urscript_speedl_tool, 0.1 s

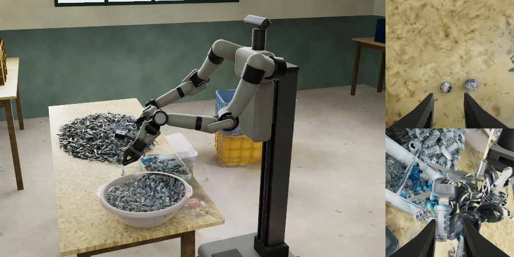R -213 730 1894, 11 43 -89, -63 -66 -40, 25. L -288 772 1697, -60 79 9, 10 -3 99, 27. Camera 856, 0 34 94, 100 0 0

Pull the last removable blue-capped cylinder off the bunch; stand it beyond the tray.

speedl(in_tool([0.000, 0.000, 0.000, 0.00, 0.00, 0.00]), a=5) # right
rq_move(255) # right
speedl(in_tool([0.106, 0.046, -0.229, -0.67, -0.12, -0.15]), a=5) # left
rq_move(177) # left
